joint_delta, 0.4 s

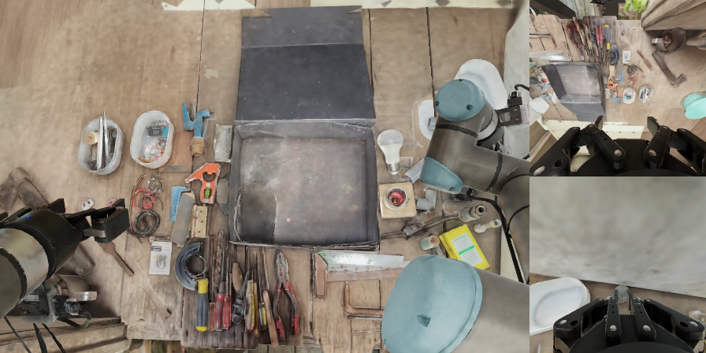R joints 72 -60 105 -147 -122 -112, 598 -443 66, 0 -56 -83, -100 -1 1, 21. L joints 73 -126 111 -104 -81 -15, 380 307 438, 50 1 -86, -1 100 0, 87. Camera 276 -3 1029, 24 9 -97, 3 -100 -9

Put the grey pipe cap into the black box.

R507503498505498507539
